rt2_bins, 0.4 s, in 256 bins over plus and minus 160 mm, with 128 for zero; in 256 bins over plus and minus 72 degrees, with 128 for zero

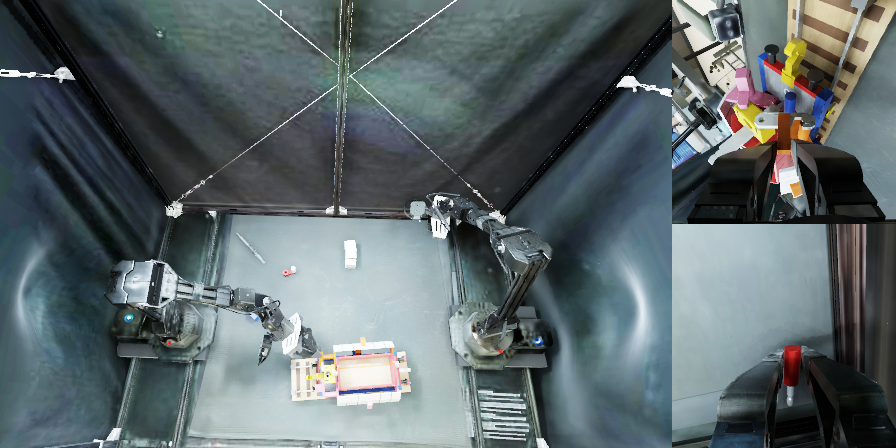R 380 -340 22, 11 17 -98, 99 -13 9, 12. L -80 41 131, -47 -67 -57, 72 8 -69, 11. Camera -229 15 1235, 45 -1 -89, 2 -100 2

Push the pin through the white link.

0 92 139 179 127 124 132 255 128 128 128 128 128 128 255
